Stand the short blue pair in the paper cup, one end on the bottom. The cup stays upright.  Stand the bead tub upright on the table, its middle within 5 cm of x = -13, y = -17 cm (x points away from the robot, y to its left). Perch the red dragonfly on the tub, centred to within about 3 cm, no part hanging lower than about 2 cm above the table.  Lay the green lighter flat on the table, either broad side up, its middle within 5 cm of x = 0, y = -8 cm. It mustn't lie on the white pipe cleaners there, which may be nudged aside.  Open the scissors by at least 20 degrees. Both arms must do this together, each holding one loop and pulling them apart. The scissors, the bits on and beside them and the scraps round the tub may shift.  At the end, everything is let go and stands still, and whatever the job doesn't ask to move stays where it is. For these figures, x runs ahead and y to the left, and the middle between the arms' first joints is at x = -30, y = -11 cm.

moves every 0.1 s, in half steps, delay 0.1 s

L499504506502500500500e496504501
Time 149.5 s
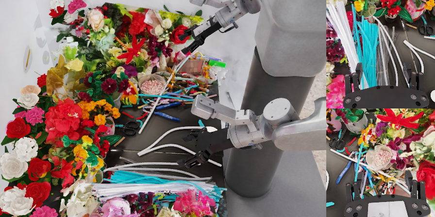C546 R515677496420560492491501600070e640604505 L511677386422561517520498598070e632604359

L496516527507500495500e488518500
L490530558515502490500e474536502
L487540589520504485500e460552502
L485546617522508483500e446562502
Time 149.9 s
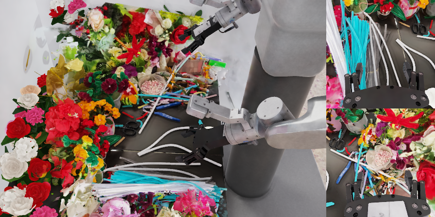C546 R515677496420560492491501600070e640604505 L510683397427564523520487597070e627609360

L488546643523516480500e432570502
L499546660521524477500e417572502
L510542666514530474500e403570502
L522536665508538475500e393566503
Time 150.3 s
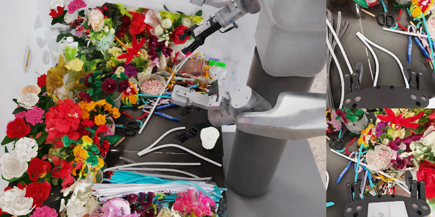C546 R515677496420560492491501600070e640604505 L512694433449573545532467589070e609624360

L536534650503544477500e387556504
L546536623493548479500e385544502
L551540590485550482500e383534503
L545540558480546487500e387522502
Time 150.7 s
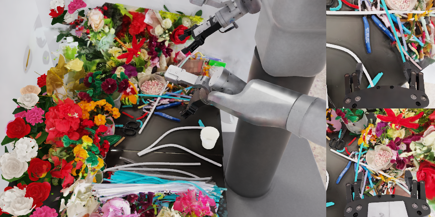C546 R515677496420560492491501600070e640604505 L524703456479582553554464576070e588632361

L540544525475542492500e397512501
L531540502475540496500e409504501
L518536485475532496500e425500501
L507528479480522499500e444498502
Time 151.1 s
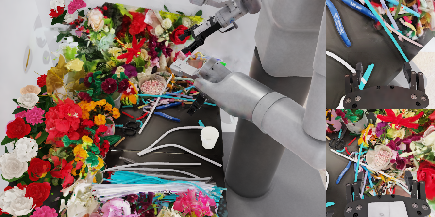C546 R515677496420560492491501600070e640604505 L530710456496591542571473566070e572634361

L500516486488514502500e468498501
L501506494496506501500e486498500
L499502496
hold
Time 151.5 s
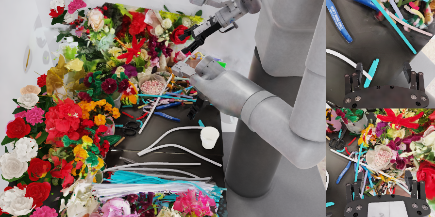C546 R515677496420560492491501600070e640604505 L530712455497592539573476563070e567634361

hold
hold
hold
R527510502506510489464 L502510498488510502460
R551520507511518480464 L503520495478520503460
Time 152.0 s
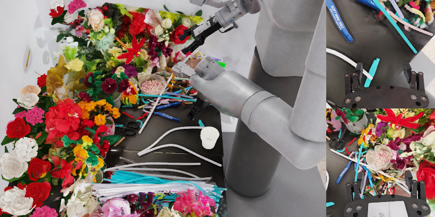C546 R518678497423564499496497600050e641603502 L531713454498594533577480561049e564634364

R563524499511520476475 L502520502476526503463
R563524501513522476493 L502522500474526504481e445496538
R563522499511522478500 L502522500474526504492e433490538
R563522499511522476500e508488483 L499522496475526506500
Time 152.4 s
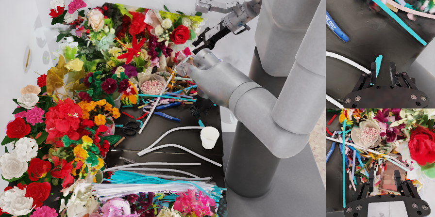C546 R529683498435574515509488599034e644600495 L533718453502598518586489550022e557633370

R563526501513522476500e503496490 L495520497480520505500
R557526500511518478500 L493520497486514504500e453484527
R560536508511520478500 L496520499492508503500
R561542515513524478500 L494520499
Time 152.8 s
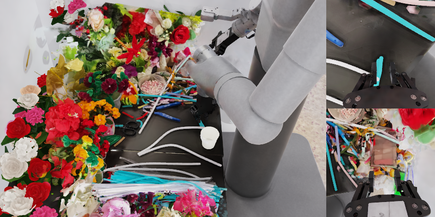C546 R544690501454582534523474594034e644600491 L532722453501600508591496542021e546630375

R537528507506514487500e493516507 L498512500
R529528508505514489500e489522522 L498512500e472488504
R538538523512516484500 L498514502e466484505
R530534514508514487500 L491512495
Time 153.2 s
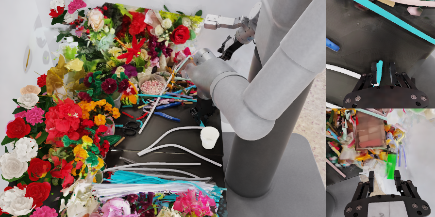C546 R551696504466584543530466589034e642602488 L533724454501600508591495542021e543629376

R531534518506514489500e486522498 L493510495498500502492
R542542526510518484500e482528503 L497510494498498500492
R531536520508514487500 L499510494e478488503
R511516506503506495500 L503508495500500500494e474486504
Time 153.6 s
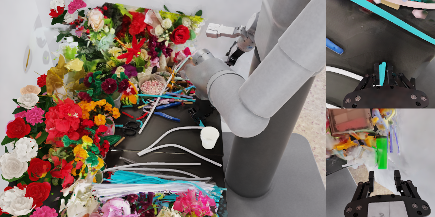C546 R559703508479584551536458583034e640606487 L532725454501600509590496543011e540628377

R502504502e494510531 L501508494498502500495
Re497508535 L505508493
R494500501 L505506493
L518506499
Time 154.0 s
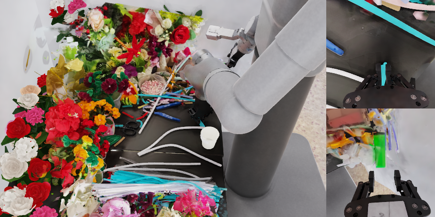C546 R559703508480583551537458583034e639608489 L531725454500600508591497542007e538627377

L529504504
L533490505e498498500
Re495508535 L533476505502500498500e491494491
Re494508539 L505456503505502505500
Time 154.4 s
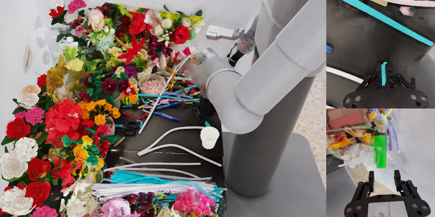C546 R559703508480583552537458583034e638608491 L536722455500600509591497542004e538627376

R494500501 L498450500505502503500
L496454503504500501500
R500500500 L500500500500500500500
L500500500500500500500
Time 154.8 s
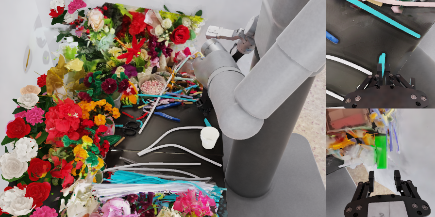C546 R559703508480583552537458583034e638609493 L536717455499599511591496542004e538626373

L500494498
L501492504
hold
hold
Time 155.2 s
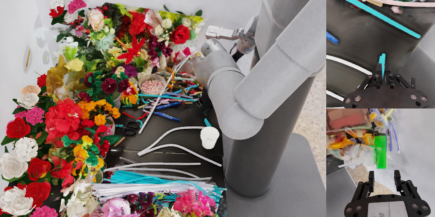C546 R559703508480583551536458583034e638609494 L536716455499599510591497542004e538626373

hold
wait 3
L502508498498500500517
L504512497496502499517
L504514499496502499511e480488517
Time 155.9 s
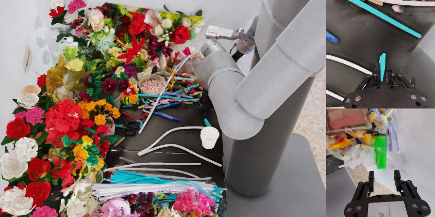C546 R558703508480583551536458583034e638609494 L536717454499600509591497542018e537626374

L504512501496502501500e475486520
L493512497494502503500
L498512498
L498510500496502501500
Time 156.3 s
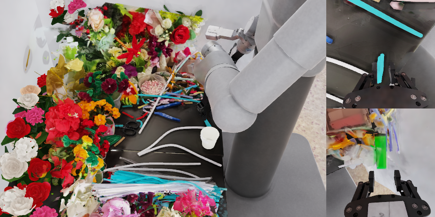C546 R558703508480583551536458583034e638609494 L537720454500600506591498541020e535624377

L500506502e484490512
Le483490507
L490500499
L494500501
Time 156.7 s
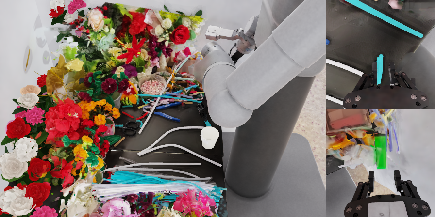C546 R558703508480583551536458583034e638609494 L538720454500600505591498540020e534624379

L496500501
hold
hold
hold
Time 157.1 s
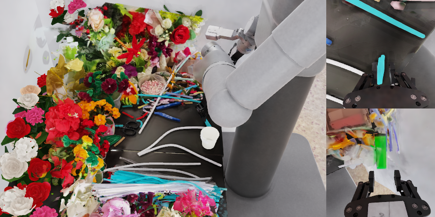C546 R558703508480583551536458583034e638609494 L537720454500600505591498540020e533623379

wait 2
L500510500
L498520502502500502500
L498526500
L500526498
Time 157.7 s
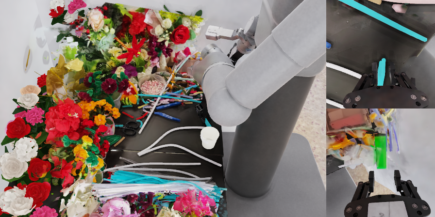C546 R558703508480583551536458583034e638609494 L537724454499600506591499540020e533623380

L502518498500500500493
L504510497500500500493
L506506499500500498489e491494505
L504504499500500498492e491494505
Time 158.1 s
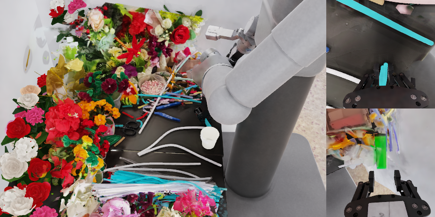C546 R558703508480583551536458583034e638609494 L537726454500600506591498541010e533623381

L499504496
L499502496
L498478498502500502500
L498452500505500503500
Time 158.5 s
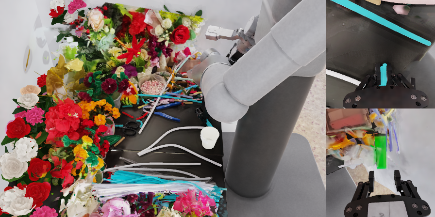C546 R558703508480583551536458583034e638609494 L537725454499600507591498540009e532622380

L497438505507500503500
L497436505507500503500
L496436503507500503500
L499436504506500501500e476478477
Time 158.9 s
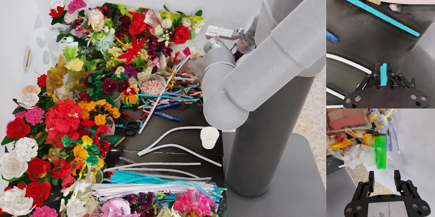C546 R558703508480583551536458583034e638609494 L537711455497599511591498541009e530621374

L499462504e480482489
L492488501
hold
hold
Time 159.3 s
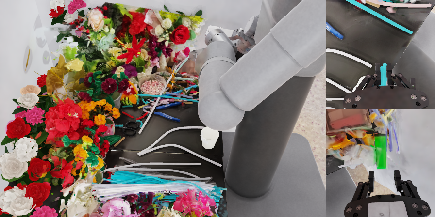C546 R558703508480583551536458583034e638609494 L536708455497599512591498541009e528619371

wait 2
R501512504 L497490492517502506500
R503526506 L496480484532502512500
R503530510 L498480470534502511500
R502530512 L500480472534504509500
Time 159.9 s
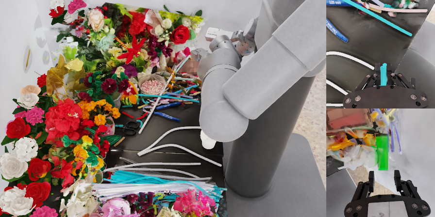C546 R558708509479583551537458583034e636611496 L535704453489593534592496538009e529615358

R498526514e487514522 L497480468534504509500
R496522515e485514524 L497482466532502512500
R490518516 L499486464532502512500
R492518513 L503486465532502512500
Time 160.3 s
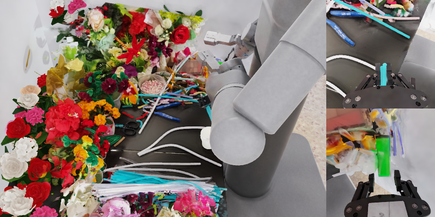C546 R557711511480583551537458583034e634613498 L534699449483582555594495535009e532609344

R495510509500500500476 L500490460530500514500
R499504504500500500476 L502492461532500514500
R502502502500500500485 L506498457530500514500
R502502502500500500488 L506500455530500514500
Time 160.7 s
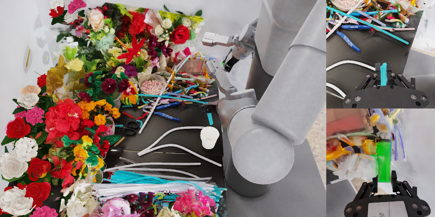C546 R557713512479583551537458583022e633614499 L534695442474559576594498533009e539605333

R502502502500500498488e495502511 L506508459528498512500
R502502502500500498488e495502511 L504514461524498513500
R505482491 L506528475517500508500
R514462482 L506540483513500504500
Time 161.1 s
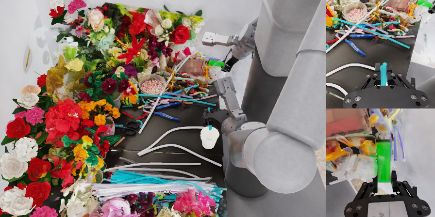C546 R557710512479583551536458583022e635612500 L534698436470543585594500533009e544608332

R508450475496498501490 L507542493513500504500
R500446474490496503490 L505544493511500505500
R486442474485492506490 L505542493511500505500
R482448474485490506490 L503536495510498503500e524536527
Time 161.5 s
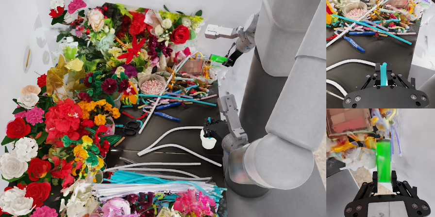C546 R556699507475586544534465587022e638608501 L534705435469534589594500533009e546614336

R483460482488492504490 L504528497506500501500
R495482491494496501490 L504514499
R500494498 L500504500
L500500502500498500512
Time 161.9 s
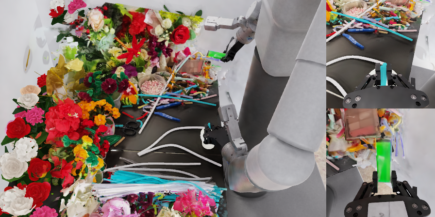C546 R554696505472587540532469589022e640605504 L535708434469532589594500533010e548617339

L500500502500498500512
L502500502500500500509
hold
hold
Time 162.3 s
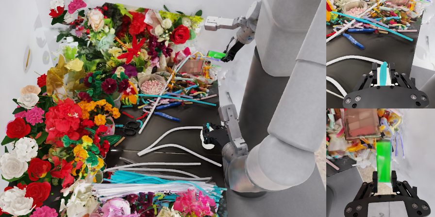C546 R554696505473587540532469589022e640605504 L535708434469532589594500533020e548617338

hold
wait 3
L502484498
L501472496
L497468494
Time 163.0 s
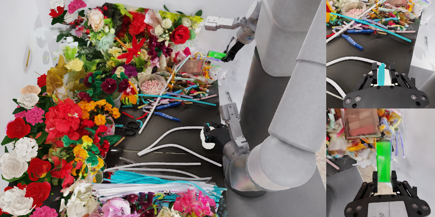C546 R554696505473587540532469590022e640605504 L536705435469532589594500533020e548616337

L497482494
L497486494
L497486494
L497484496
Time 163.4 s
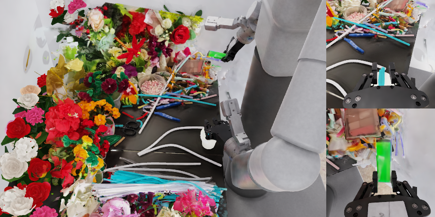C546 R554696505473587540532469590022e640605504 L536702434469532589594500533020e548613334

L499486496
L499488494
L499488494
L497488494
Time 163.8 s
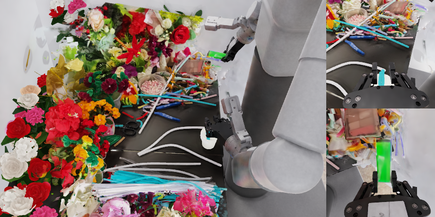C546 R554696505473587540532469590022e640605504 L536699434469532589594500533020e548611333

L497492496
L497496496
hold
hold
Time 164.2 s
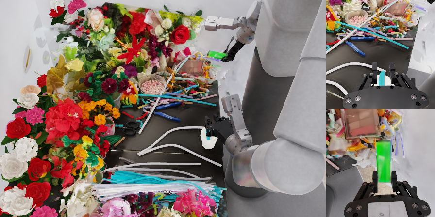C546 R554696505473587540532469590022e639605504 L536698433469532589594500533020e548610332

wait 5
R475504483495496505490 L472500490498494498500
R450506465490492512490 L445500480495488497500
R435506459488492514490 L428496478494484499500
R458504474491494509490 L452496487496490501500
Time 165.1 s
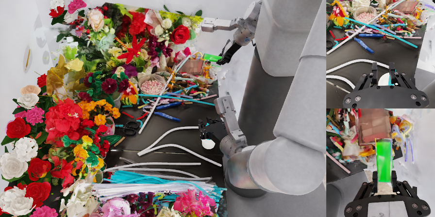C546 R546697498465588533530477593022e637608505 L526698430462536585591500541020e547608330

R458506474491494509490 L454496486498492498500
R448508465490492512490 L441498480495488497500
R437508459488490514490 L426496478494484499500
R458504474493494509490 L454494488498490500500
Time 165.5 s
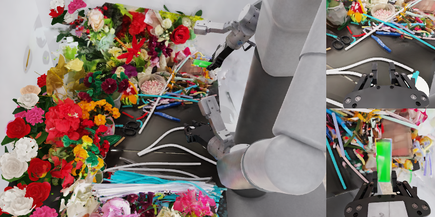C546 R536698491457587524526487596022e633613506 L515698426456540580588500548020e545606329

R461506471493492507490 L454500492498490500500
R453510456489488508490 L442508488495484497500
R444510451489488510490 L430508488495482497500
R450512447489484508490 L428514494496478499500
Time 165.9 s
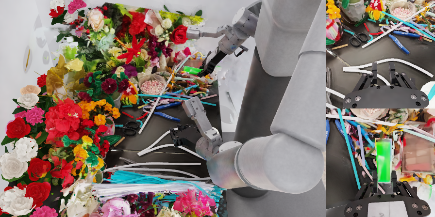C546 R528699484451586515520494598022e628617507 L505699423449543575582499557020e544606330

R457516442490482503490 L429520500496476499500
R462516449492482501490 L440520505497480496500
R467516442492480499490 L448522503497482496500e501524522
R475518437493478497490 L450524503498482498500e503526524
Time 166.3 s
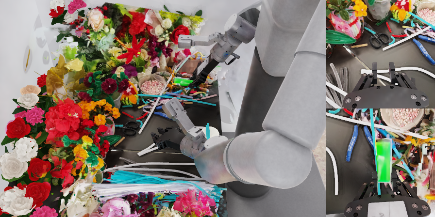C546 R521703472449586502507501600022e621623507 L491704422439546564573500569020e542609334

R477518439493478497490 L456522504497482496500
R479518438493478495490 L468518505497488496500
R480520434495476493490 L475512508500492500500
R480518434495476495490 L479514505500492500500
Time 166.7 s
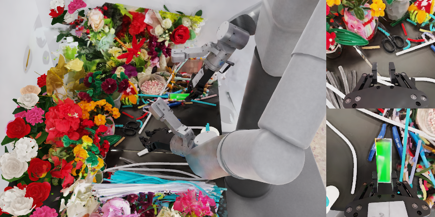C546 R518707457455588489488506599022e611628507 L483708423433548557565500576020e541613338

R479518436493476495490 L484510504
R480520434493476493490 L486508504500496498500
R479518438495478495490e449522483 L488508504
R485524441495476497490 L487508508
